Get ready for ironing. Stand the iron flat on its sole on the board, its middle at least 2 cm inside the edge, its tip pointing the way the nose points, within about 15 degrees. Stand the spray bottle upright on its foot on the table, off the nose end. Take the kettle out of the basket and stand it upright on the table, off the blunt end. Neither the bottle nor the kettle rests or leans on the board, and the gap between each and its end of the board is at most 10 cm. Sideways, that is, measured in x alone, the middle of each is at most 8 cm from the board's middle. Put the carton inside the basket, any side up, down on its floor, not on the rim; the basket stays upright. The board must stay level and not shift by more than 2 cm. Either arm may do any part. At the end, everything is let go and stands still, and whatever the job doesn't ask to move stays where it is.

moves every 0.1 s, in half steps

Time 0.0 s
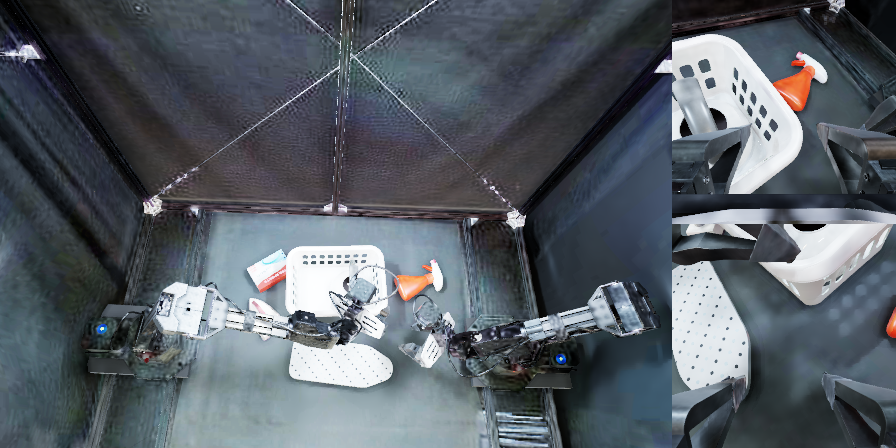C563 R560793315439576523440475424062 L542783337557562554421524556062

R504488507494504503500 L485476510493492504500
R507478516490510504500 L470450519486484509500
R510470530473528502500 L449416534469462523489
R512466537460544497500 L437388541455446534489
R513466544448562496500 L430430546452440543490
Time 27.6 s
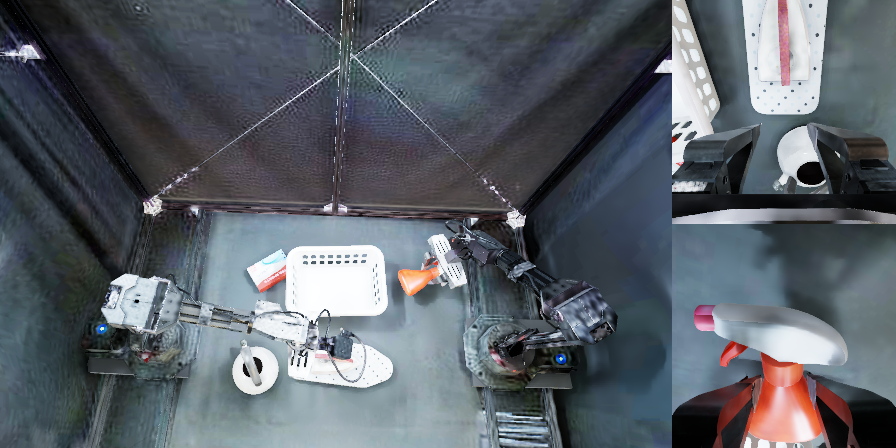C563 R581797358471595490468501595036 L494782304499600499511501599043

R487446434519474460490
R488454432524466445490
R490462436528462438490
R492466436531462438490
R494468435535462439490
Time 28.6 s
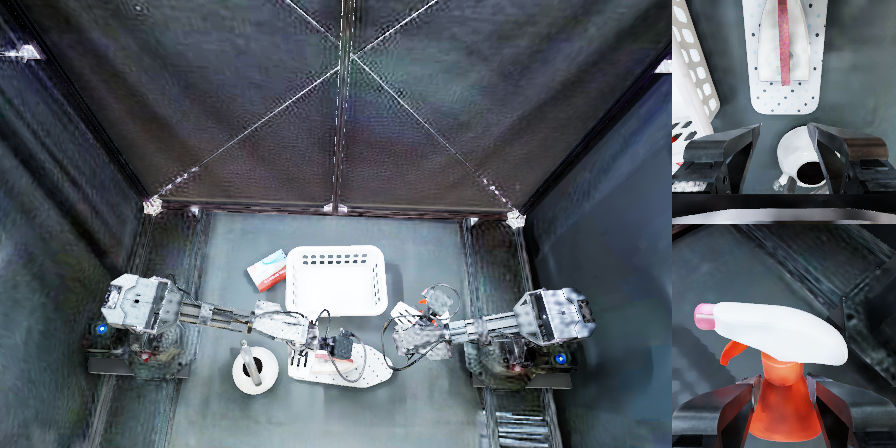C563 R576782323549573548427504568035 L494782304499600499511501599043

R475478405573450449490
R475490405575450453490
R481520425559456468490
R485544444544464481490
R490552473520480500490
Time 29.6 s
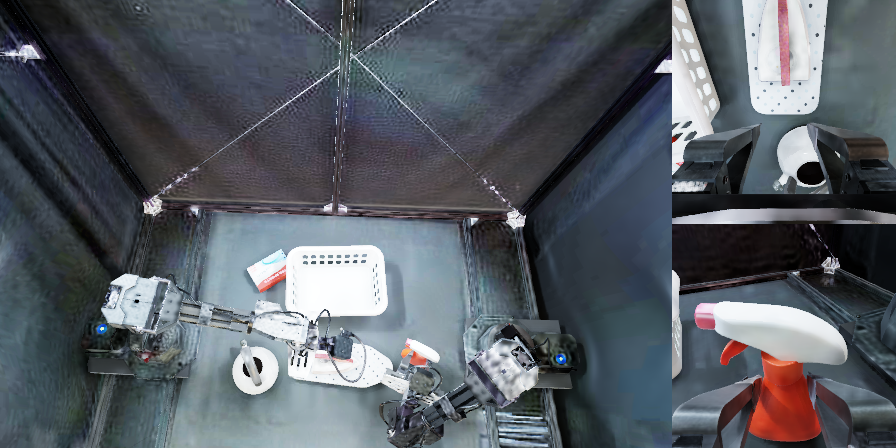C563 R571792305537533587408497540035 L494782304499600499511501599043

R504496504
R504494504
R503504503
R501514501
R501518501
R501518501
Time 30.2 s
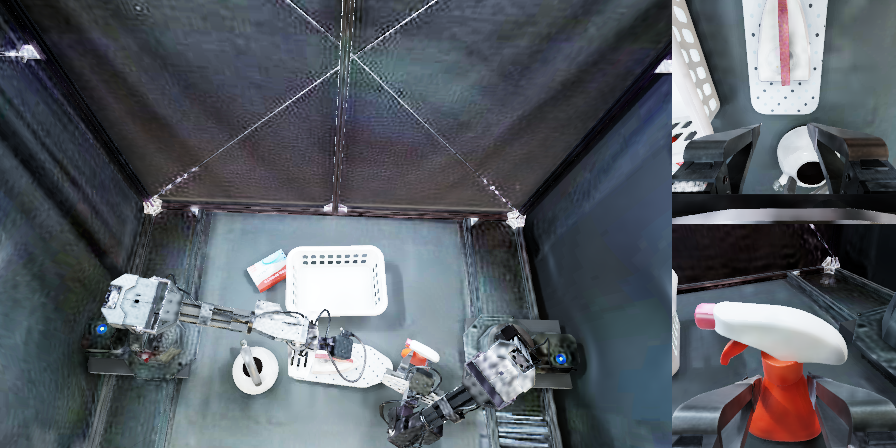C563 R571794305537532587408497540035 L494782304499600499511501599043

R501512501
R501506501
R503506500500500497527
R503506500499500499527
R501506501499500499523
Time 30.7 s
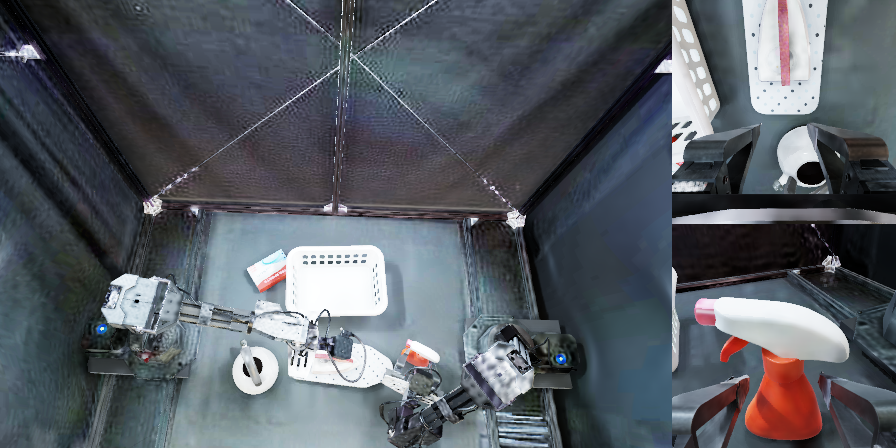C563 R571795305537532587408497540058 L494782304499600499511501599043

R501502501499500499505
hold
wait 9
R477502463500502503500 L482496524500500500495
R457502427 L462492550500500500495
R448502404 L438490594500500500487
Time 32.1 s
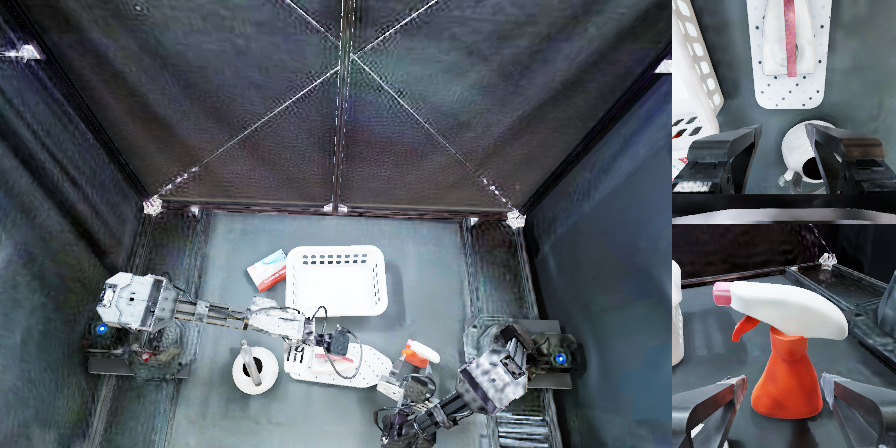C563 R568796301539532586409497542061 L492781306499600499513501599040

R451500396 L425490628500498500489
R473482420497490503500 L423496646496492501484
R493462445497482503500 L429502649494488503489
R511420469497462503500 L435514646477464506485
R518380481496446507500 L439524642460442509489
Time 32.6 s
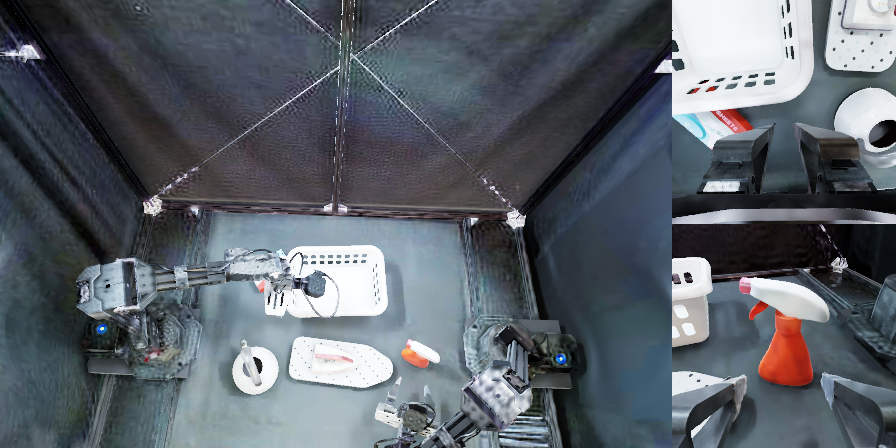C563 R564788286526533591404499528061 L476781339498600491501509600013

R515398481497454506500 L435544643451430505485
R506436480501468504500 L439558642449426498490
R497480486503484500500 L444582625455428489500
R494500489503494500500 L450600608459430485500
R494504492 L462596570474450486500
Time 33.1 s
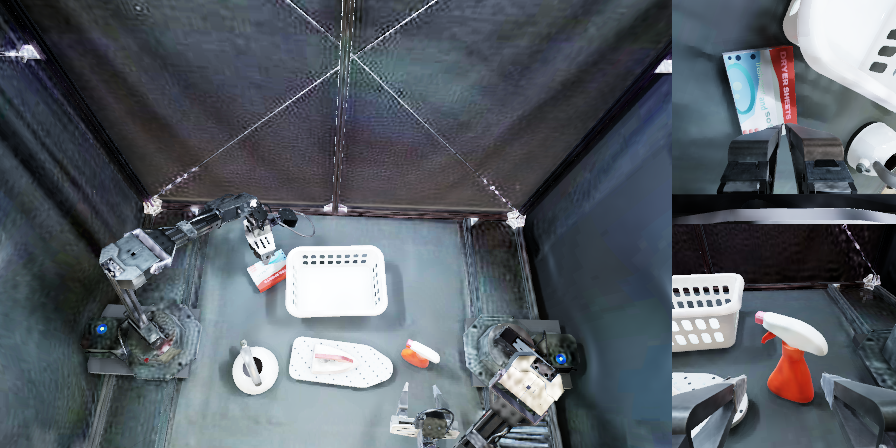C563 R566779284509532594401499511061 L465795366514592463456539581000

R494502492 L472584540487470490500
R496500493 L489558511494490494500
R494498492 L496542499497498497500
R494498492 L497514497499500496500
R494498492 L497494497
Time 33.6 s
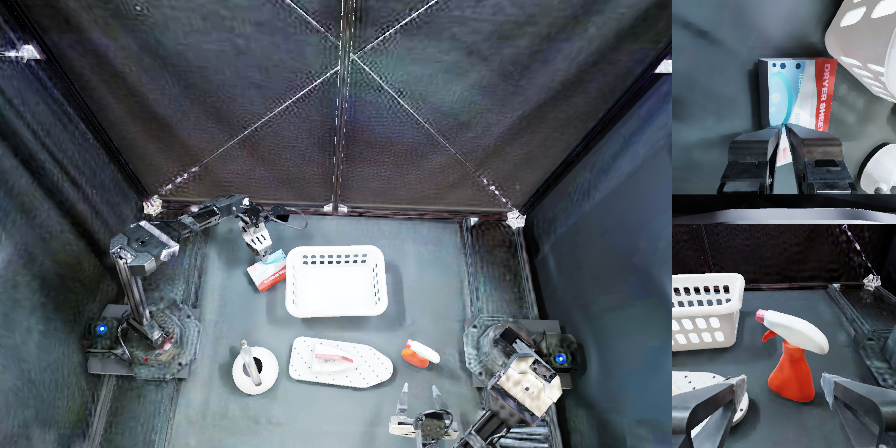C563 R565779284509532594401499510061 L462806373523590463449544574000

R499498493 L494492494
R499498496 L496492496
L496494499
L496494499
L496494499
L496494499
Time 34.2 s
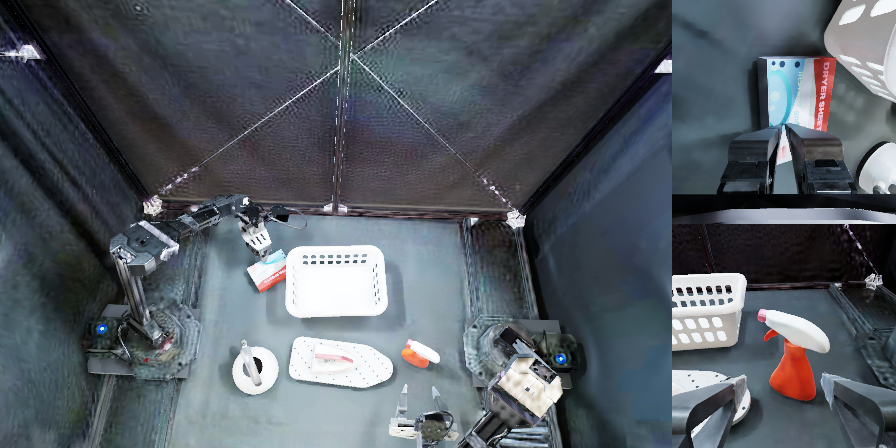C563 R565779283509532594400498510061 L462806372523589462449545573000

L496494499
L497496497
L499500496
L499502496
hold
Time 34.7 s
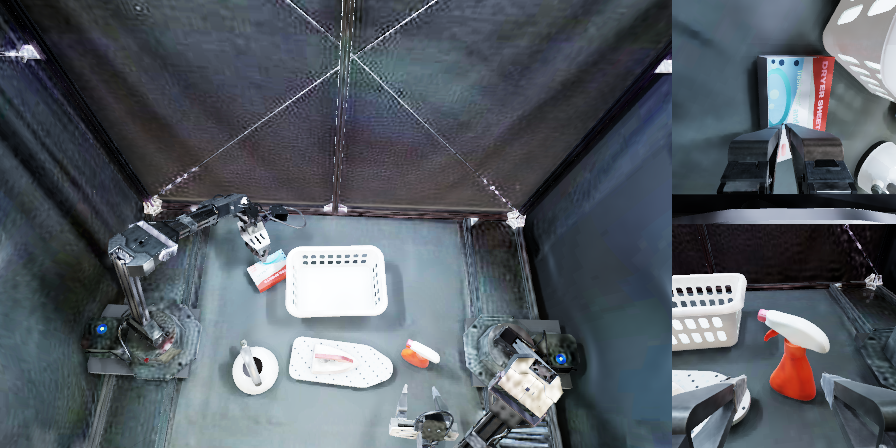C563 R565779283509532594400498510061 L462805372524589462449545573000

hold
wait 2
L503504500501502499500
L503512500
L501520501
L503524500
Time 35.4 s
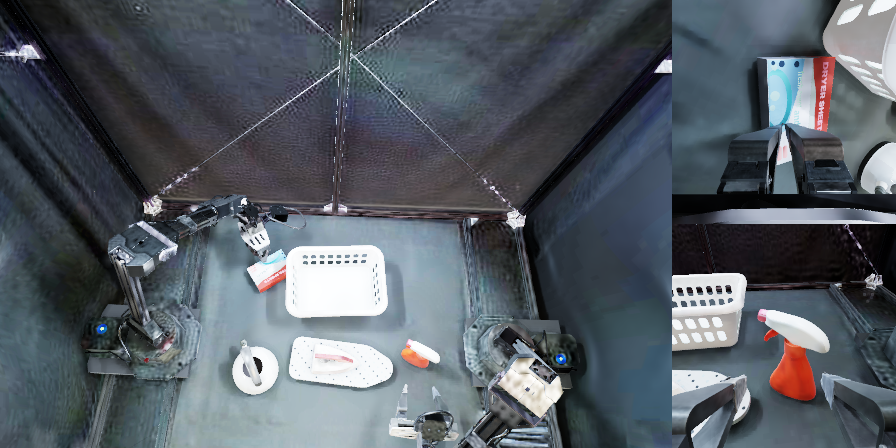C563 R565779283508532594400498510061 L462806373525589463450545574000

L501526499
L501526496
L499524499
L497522503
L494522506
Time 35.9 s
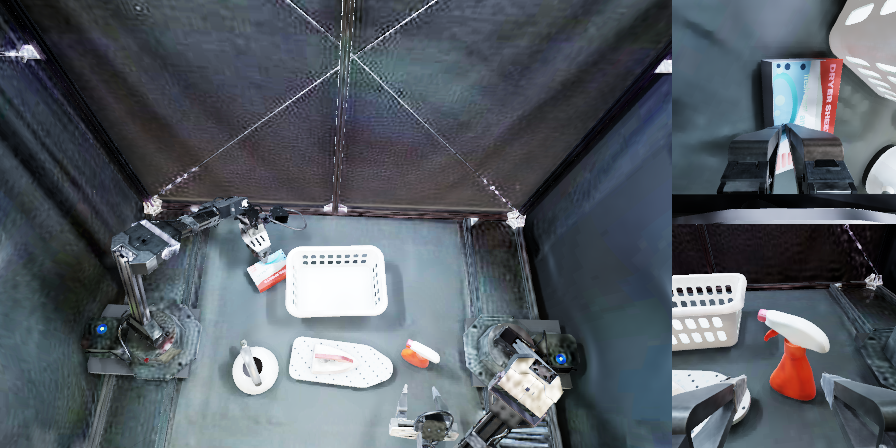C563 R565779283508532594400498510061 L462808373525589463450545574000

L492520509
L489520514
L487518516
L485516521
L482518524
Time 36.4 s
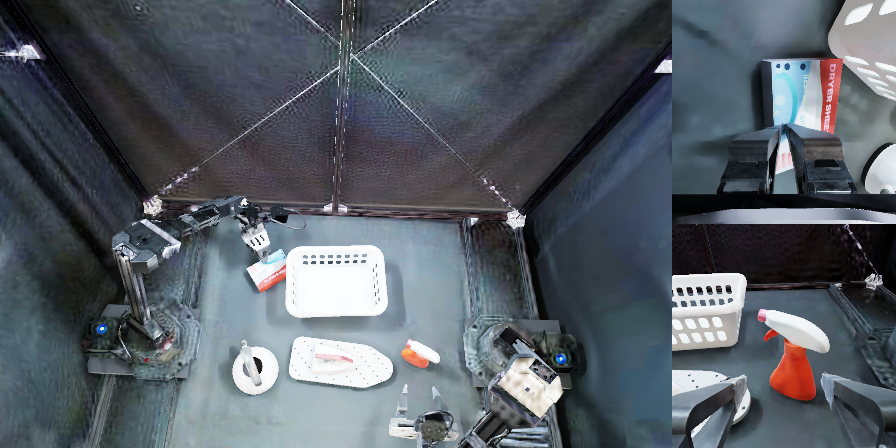C563 R565779283508532594400498510061 L462808373526589461451546574000

L480518528
L479520530
L479522530
L479522527
L485522521
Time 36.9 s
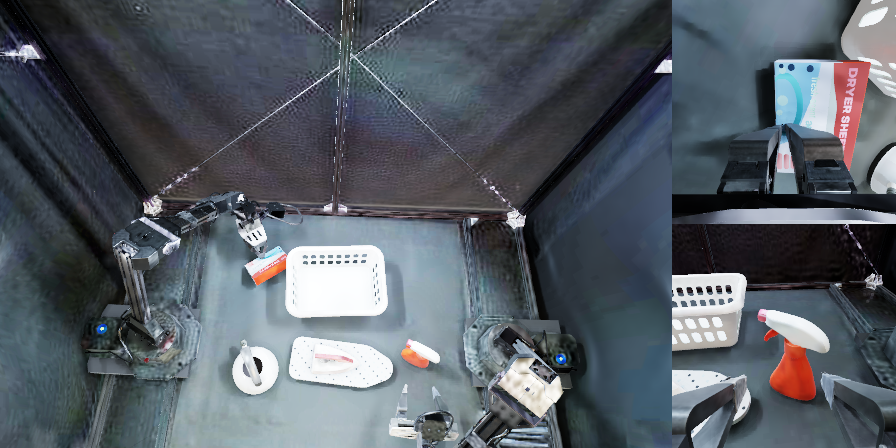C563 R565779283508532594400498510061 L460809377526589462450546573000

L485522519
L487524513
L492524511
L494524509
L496524507
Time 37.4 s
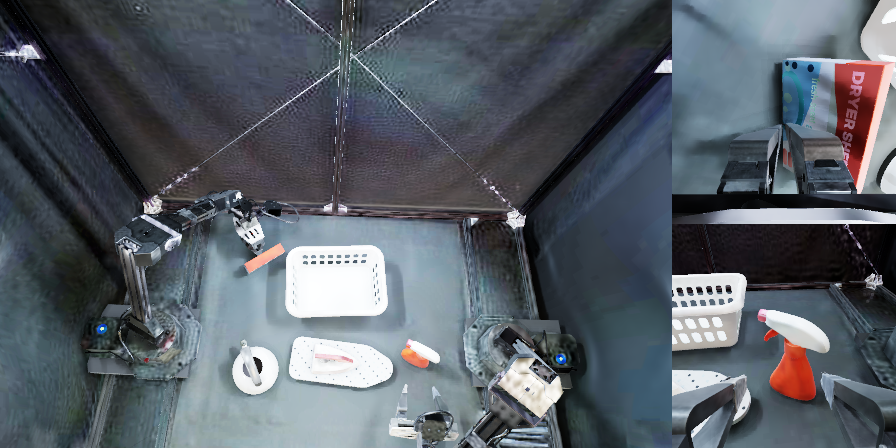C563 R565779283508532594400498510061 L457812380525589462449545573000

L499522507
L501522507
L501516507
L503514506
L503514506
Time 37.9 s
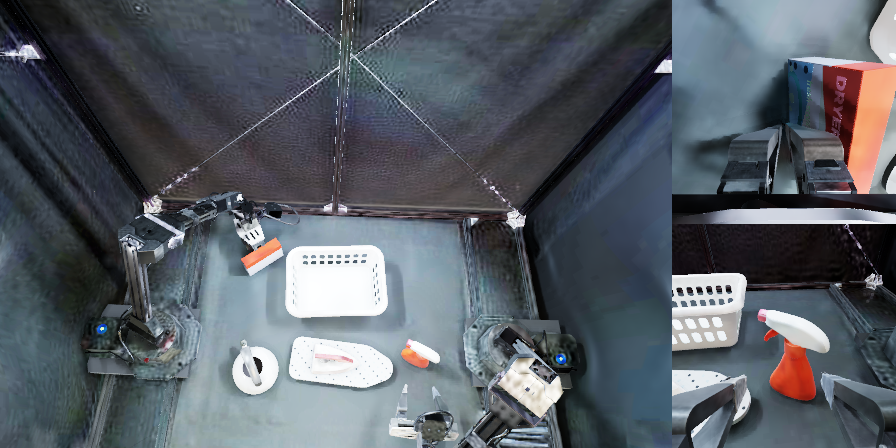C563 R565779283508532594400498510061 L457814380524589462450545574000

L503516503
L500500500
L500500500
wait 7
L490458530507500501514
L478416560511500503509
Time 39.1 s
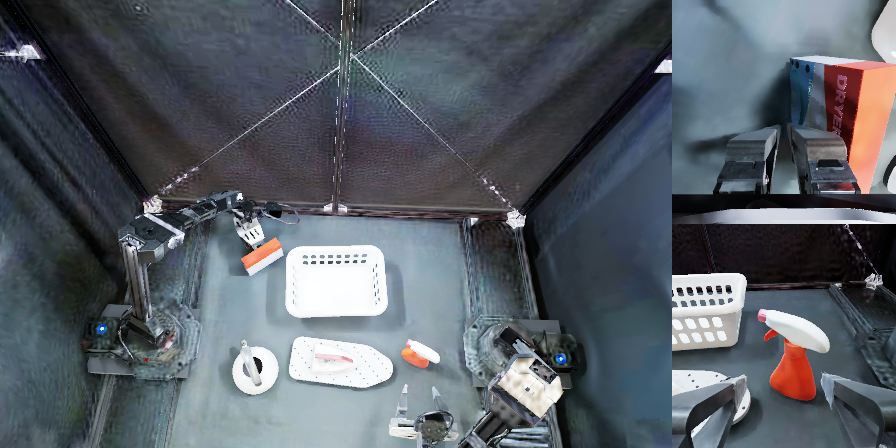C563 R565779283508532594400498510061 L456814380523589462450545574003

L469364577538496515530
L465334575562490528524
L486366523562492531534
L511408472551496528522
L536464426527502521521
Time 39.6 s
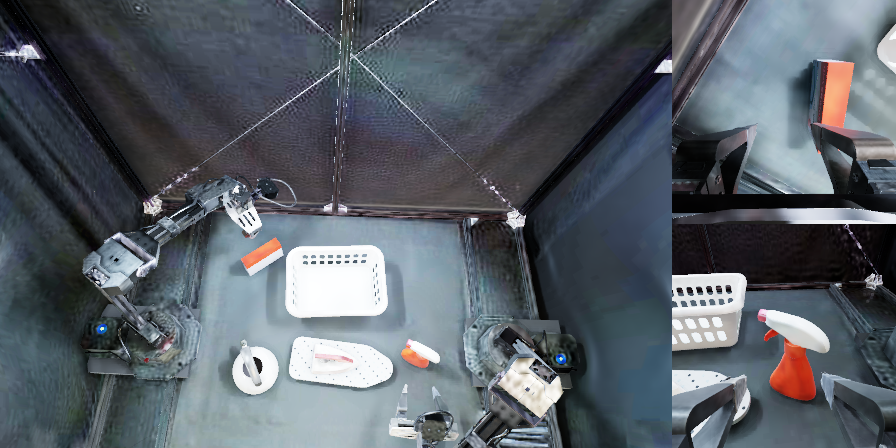C563 R565779283508532594400498510061 L452786388505600497439505579053

L549498405509504514511
L540532425499504510506
L531552452497504506500
L515536484
L507514499
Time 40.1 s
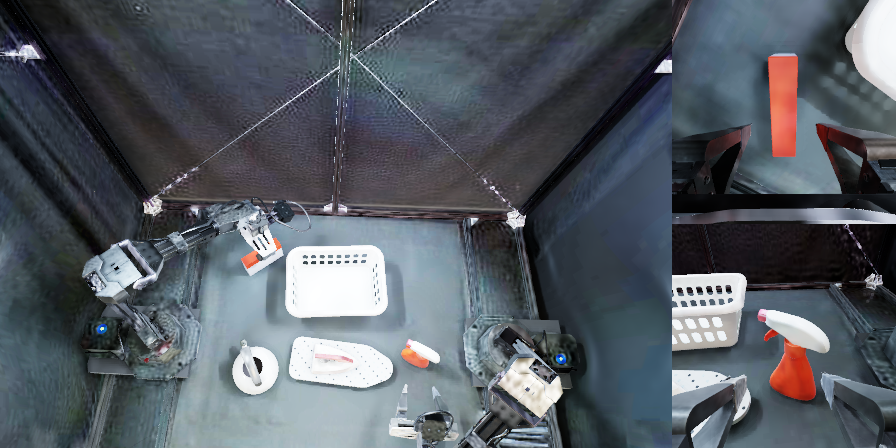C563 R565779283508532594400498510061 L459790376500600498441501581061

L504504501
L504502504
L504502504
L506502506
L506502506
L506502506
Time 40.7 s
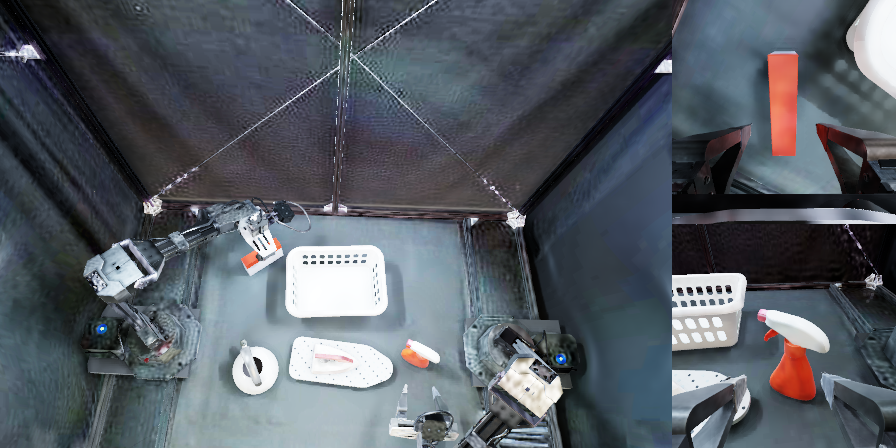C563 R565779283508532594400498510061 L459791375499600497441501581061

L504500504
L504500501
hold
hold
hold
L503522500501500499500
